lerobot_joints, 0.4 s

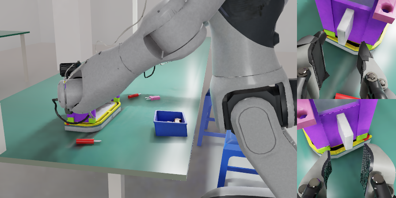R joints -37 -37 12 -69 -47 -36 -17, 476 -186 116, 40 82 -41, 90 -44 0, 35. L joints 50 -40 -28 -68 55 -37 19, 467 208 117, 45 -80 -41, -87 -49 0, 34. Camera -28 1159 452, 25 -92 -29, -97 -26 0
{"right_j1.pos": -37.4, "right_j2.pos": -36.7, "right_j3.pos": 11.7, "right_j4.pos": -69.4, "right_j5.pos": -46.9, "right_j6.pos": -36.1, "right_j7.pos": -17.3, "right_grip.pos": 29, "left_j1.pos": 50.3, "left_j2.pos": -40.4, "left_j3.pos": -27.9, "left_j4.pos": -67.9, "left_j5.pos": 54.6, "left_j6.pos": -36.8, "left_j7.pos": 18.9, "left_grip.pos": 28}

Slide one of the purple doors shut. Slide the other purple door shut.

{"right_j1.pos": -37.4, "right_j2.pos": -41.0, "right_j3.pos": 11.4, "right_j4.pos": -66.7, "right_j5.pos": -46.5, "right_j6.pos": -33.9, "right_j7.pos": -15.9, "right_grip.pos": 20, "left_j1.pos": 49.3, "left_j2.pos": -45.2, "left_j3.pos": -27.5, "left_j4.pos": -64.5, "left_j5.pos": 55.6, "left_j6.pos": -35.8, "left_j7.pos": 17.8, "left_grip.pos": 20}
